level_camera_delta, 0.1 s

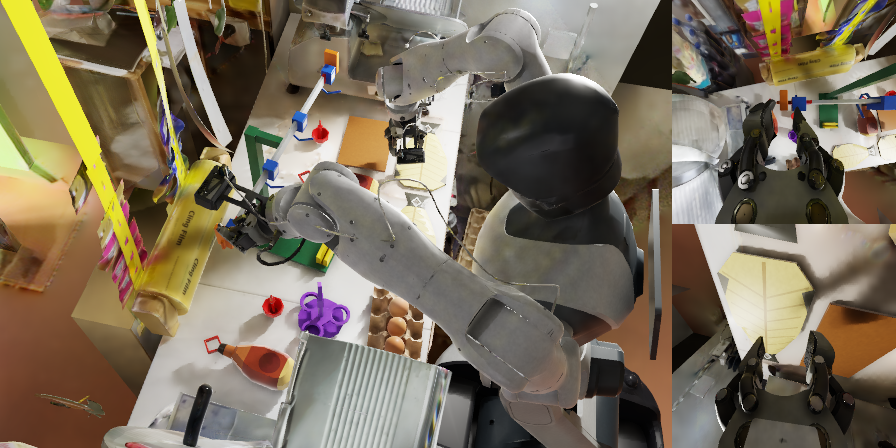R 195 1278 1076, 17 98 -1, -98 17 5, 59. L -170 918 590, -64 72 27, 39 1 92, 23. Camera 1335, 0 84 55, 100 -1 0

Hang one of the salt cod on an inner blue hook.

R500500500500500500501 L506492498500500501501
